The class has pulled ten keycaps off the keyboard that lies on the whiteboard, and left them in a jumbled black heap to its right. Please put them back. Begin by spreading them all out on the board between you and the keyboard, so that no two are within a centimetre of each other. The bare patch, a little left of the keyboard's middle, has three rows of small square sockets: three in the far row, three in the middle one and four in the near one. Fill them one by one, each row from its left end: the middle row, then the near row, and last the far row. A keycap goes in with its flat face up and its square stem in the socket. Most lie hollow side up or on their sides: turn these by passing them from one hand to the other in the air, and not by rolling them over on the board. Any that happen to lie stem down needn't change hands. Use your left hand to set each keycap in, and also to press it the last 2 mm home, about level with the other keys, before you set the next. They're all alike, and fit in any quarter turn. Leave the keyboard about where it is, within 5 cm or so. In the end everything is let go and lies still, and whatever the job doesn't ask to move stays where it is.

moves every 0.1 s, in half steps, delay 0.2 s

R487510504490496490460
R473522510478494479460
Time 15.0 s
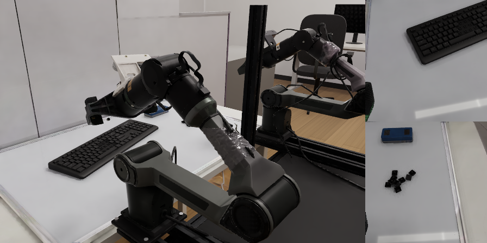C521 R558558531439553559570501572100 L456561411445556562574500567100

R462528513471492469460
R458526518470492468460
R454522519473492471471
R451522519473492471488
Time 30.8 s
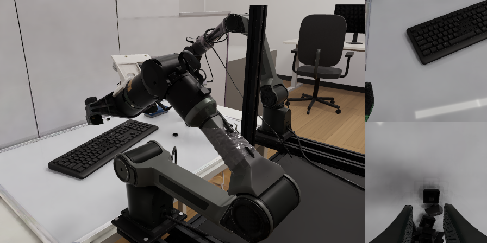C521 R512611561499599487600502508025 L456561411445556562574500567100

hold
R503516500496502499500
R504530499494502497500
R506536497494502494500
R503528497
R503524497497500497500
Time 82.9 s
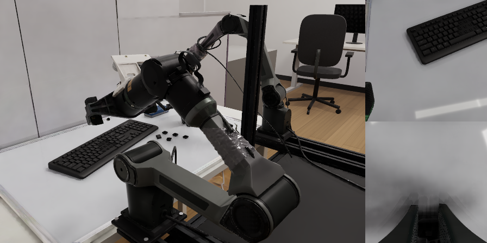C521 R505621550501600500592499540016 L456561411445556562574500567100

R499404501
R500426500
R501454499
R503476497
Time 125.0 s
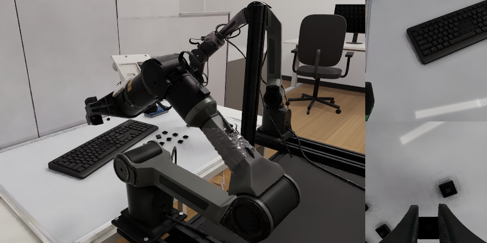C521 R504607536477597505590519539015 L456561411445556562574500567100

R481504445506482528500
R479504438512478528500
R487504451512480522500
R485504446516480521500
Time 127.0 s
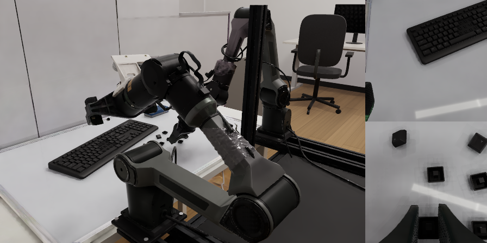C521 R488613493439576521538505592015 L456561411445556562574500567100

R497520509510500498500
R499518510508500500500
R497512509507502501500
R499504507506502503500
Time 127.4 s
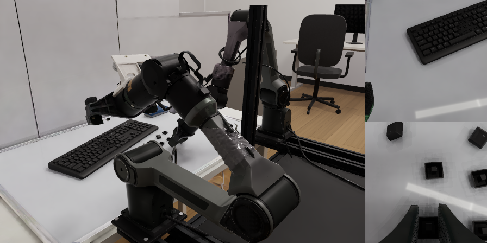C521 R489616494440576524538501592015 L456561411445556562574500567100

R497502506
R499502507
R497502509
R499502507
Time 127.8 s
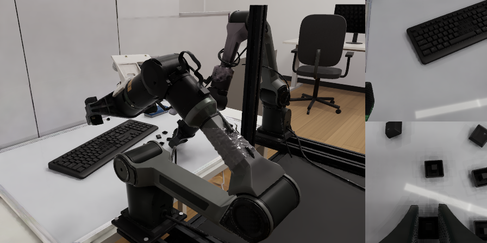C521 R489617494440576525538500592015 L456561411445556562574500567100

R499500504
hold
hold
hold
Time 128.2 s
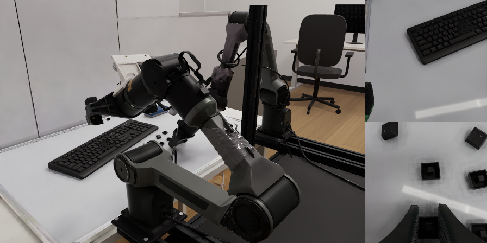C521 R488617495439575526539499592015 L456561411445556562574500567100

R500500500500500500514
R500500500500500500509
hold
hold
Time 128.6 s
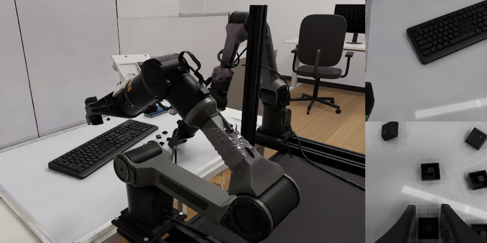C521 R488617495439575526539499592023 L456561411445556562574500567100

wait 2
R500474500486498503500
R501448501475496506500
R509432517460498506500
R516434532455500504500
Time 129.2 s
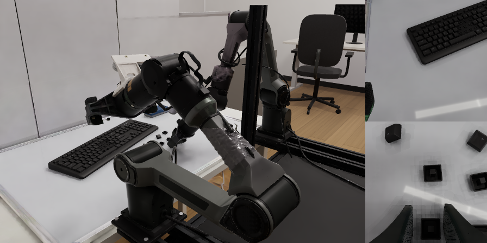C521 R488615494438575523538503593025 L456561411445556562574500567100

R526454553456506496500
R534474566462510488500
R533490557470508485500
R535498559474508481500
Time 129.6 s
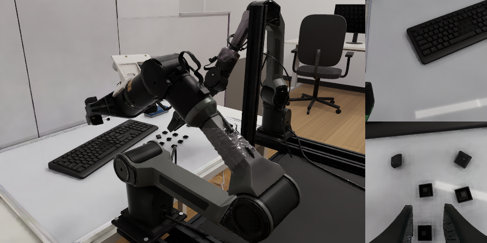C521 R489605501436577507541525588025 L456561411445556562574500567100

R535502565477510478500
R532500562480510478500
R529496565483512475500
R529494570487510471500
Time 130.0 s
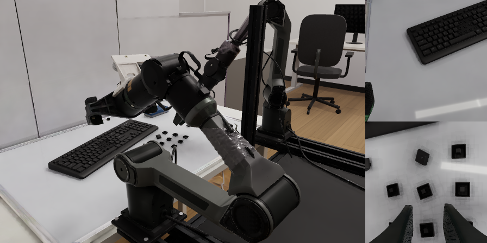C521 R494606512445583500549533581025 L456561411445556562574500567100

R528496566490508470500
R531498569494506466500
R534502572497506460500
R531504558499504466500
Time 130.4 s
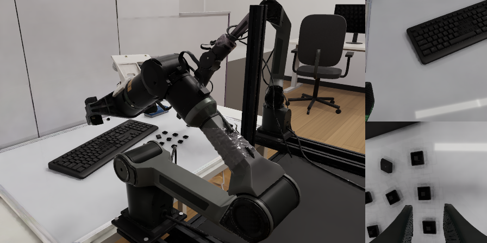C521 R498605523457590497559531575025 L456561411445556562574500567100

R531506552502504466500
R528508546502504466500
R525506543504504467500
R520504531501504476500
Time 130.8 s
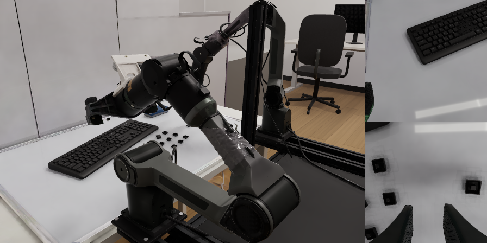C521 R502605533473596499565519574025 L456561411445556562574500567100

R519510521501502482500
R516514515500502483500
R514516514501502484500
R513516513500502486500
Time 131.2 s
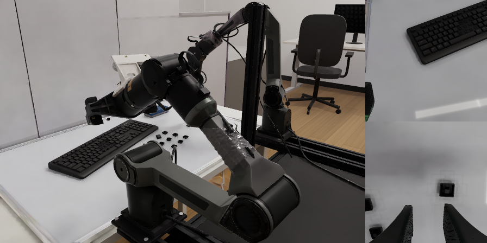C521 R504606538485599501568509573025 L456561411445556562574500567100

R513514513500502489500
R510514513500502489500
R510512513501502487500
R510508510500502489500
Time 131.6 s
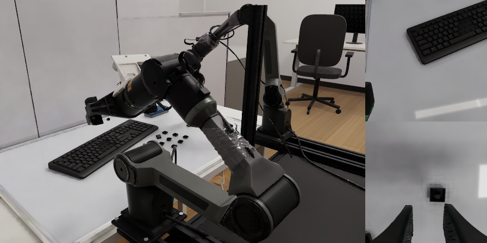C521 R505609541491600502568505573025 L456561411445556562574500567100

R511504505498500493500
R510500501
R508500500
R508500500
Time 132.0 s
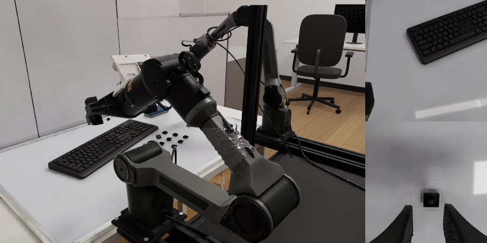C521 R505610542494600503568502573025 L456561411445556562574500567100

R508500497
R507500498
R504500499
hold
hold
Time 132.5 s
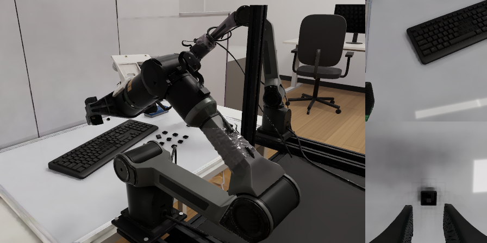C521 R506610542495600503568501573025 L456561411445556562574500567100

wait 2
R500516497499502496500
R500528497
R499536496497502494500
R499528496
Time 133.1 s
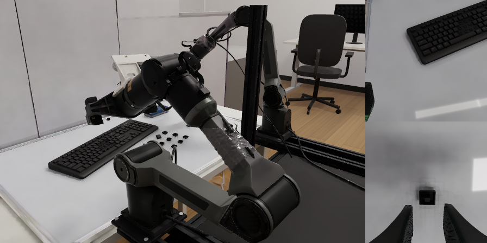C521 R506611542497600502568501573025 L456561411445556562574500567100

R494524497499502499500
R493520499
R494520500500502500500
R493520499500502500500
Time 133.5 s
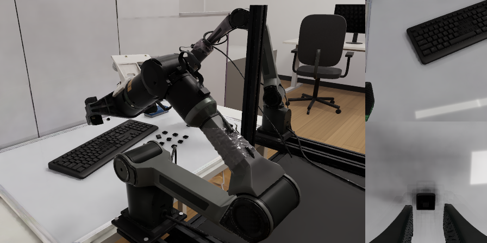C521 R507616541501600500568499573025 L456561411445556562574500567100

R494520500
R494520500500500500500
R492512500
R492506500
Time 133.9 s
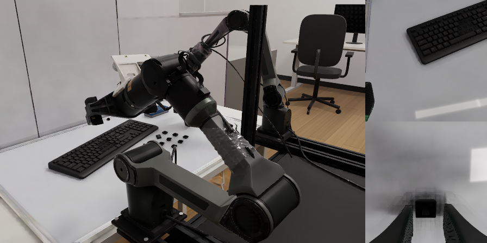C521 R508619541502600499568499573025 L456561411445556562574500567100

R492502500
R493500502
R494500500
R494502500
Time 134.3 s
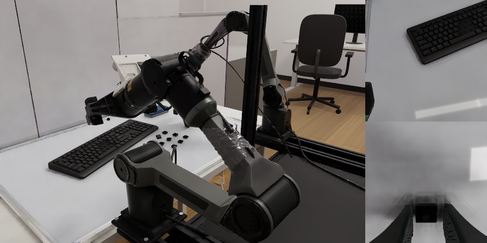C521 R507620541503600499568499573025 L456561411445556562574500567100

R496500499
hold
hold
hold
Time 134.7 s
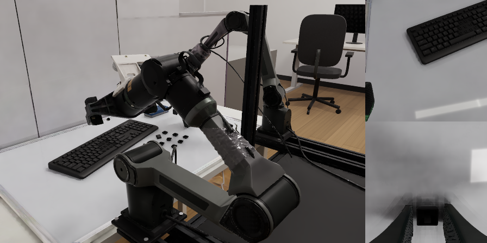C521 R507620542502600500568499573025 L456561411445556562574500567100

R500500500500502500485
R500500500500502500485
R500500500500500500492
R500500500500500500494
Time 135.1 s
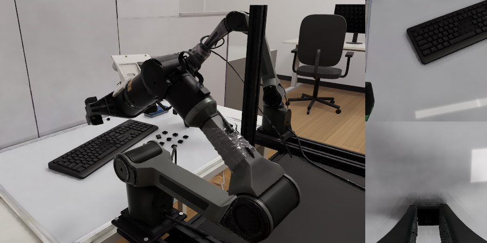C521 R507620541502600500569499572017 L456561411445556562574500567100

R500500500500500500494
R500500500500500500494
R500472500500500500504
R500446500
R500422500
R503412500
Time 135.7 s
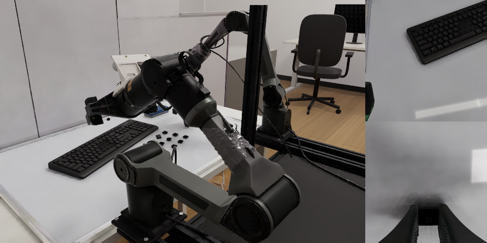C521 R506619542501600500569499572016 L456561411445556562574500567100

R506440497
R507468496
R507488496
R506492494
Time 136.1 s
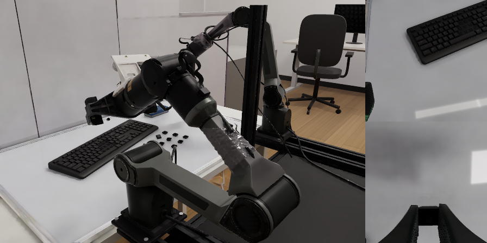C521 R506608543500600501570499572016 L456561411445556562574500567100

R504492496
R503494497
hold
hold
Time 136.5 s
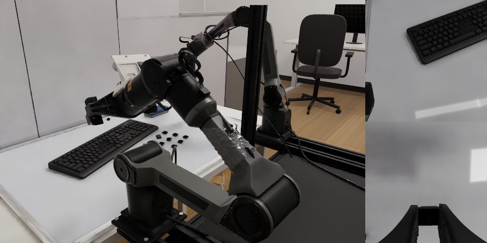C521 R506607542501600500569499572016 L456561411445556562574500567100

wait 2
R485502475500492500500
R471502447501486501500
R464504431501482501500
R462506427501482501500
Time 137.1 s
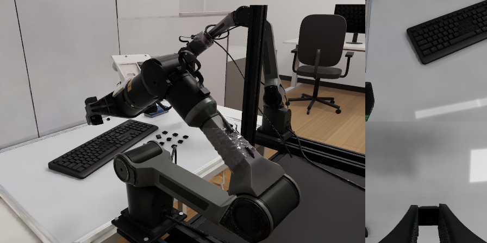C521 R505607540501600500568499574016 L456561411445556562574500567100

R461508428501480501500
R462512430501482501500
R462514430501480501500
R461514428503480500500
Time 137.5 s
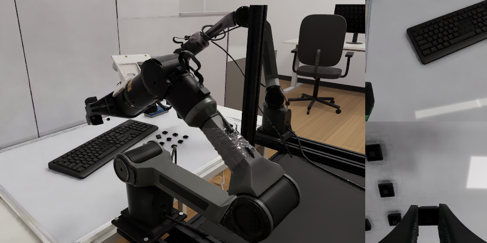C521 R498606527500600500559500581016 L456561411445556562574500567100

R462512433503480500500
R461512431504480501500
R461512431504480501500
R464512434503482500500
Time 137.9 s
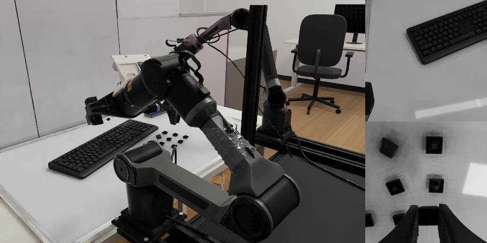C521 R491607515498600500549501587016 L456561411445556562574500567100

R465514433503480500500
R465514433503480500500
R465514433504480499500
R469526440504482499500
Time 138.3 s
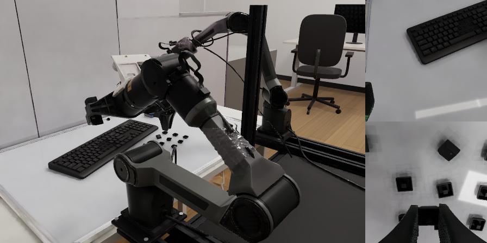C521 R484608502496600500539501592016 L456561411445556562574500567100

R477534452504482499500
R481538465504486499500
R483536472504488501500
R484530479504490501500
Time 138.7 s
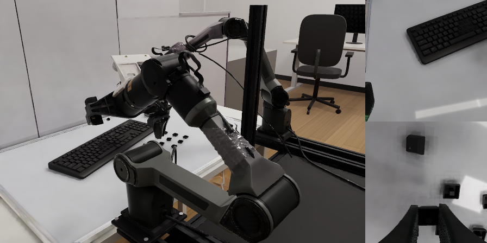C521 R479611492497600501529500596016 L456561411445556562574500567100

R487520487503492503500
R490522496501494501500
R493524502
R492526503
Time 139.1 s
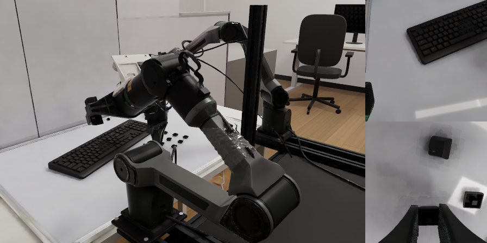C521 R477614488497600501525499597016 L456561411445556562574500567100

R494528503
R494528503501496501500
R496528504
R499524504
